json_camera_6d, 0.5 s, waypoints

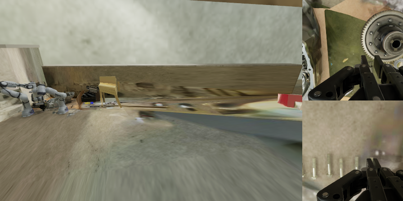R -2163 199 2814, 3 96 28, -98 8 -16, 5. L -2391 -53 2935, 0 93 36, -98 7 -18, 17. Camera 1229, 0 -93 -36
{"right": {"position": [-2.163, 0.199, 2.814], "rotation": [0.179, 0.267, -0.947, -0.983, 0.079, -0.164], "gripper": 0.005}, "left": {"position": [-2.391, -0.053, 2.935], "rotation": [0.192, 0.353, -0.916, -0.981, 0.072, -0.178], "gripper": 0.017}}

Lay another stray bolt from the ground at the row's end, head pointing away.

{"right": {"position": [-2.170, 0.201, 2.816], "rotation": [0.187, 0.272, -0.944, -0.982, 0.079, -0.171], "gripper": 0.017}, "left": {"position": [-2.391, -0.053, 2.935], "rotation": [0.191, 0.354, -0.916, -0.982, 0.071, -0.178], "gripper": 0.017}}
